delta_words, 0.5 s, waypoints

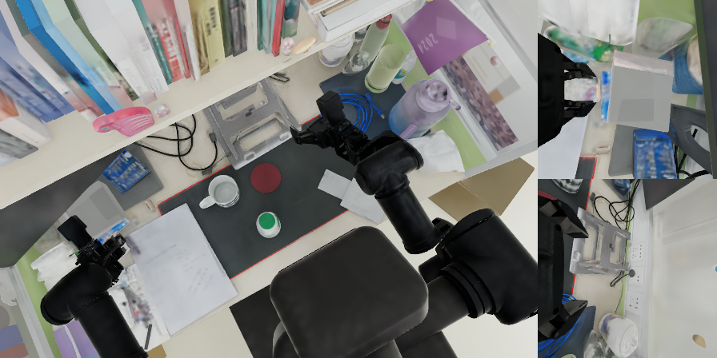R 98 1009 370, -51 61 61, 79 5 61, 107. L -436 1124 31, -23 94 25, 75 1 66, 41. Camera 1154, 0 98 19, 100 0 0

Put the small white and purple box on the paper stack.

L right 51 up 41 near 30 cw 11 close 12
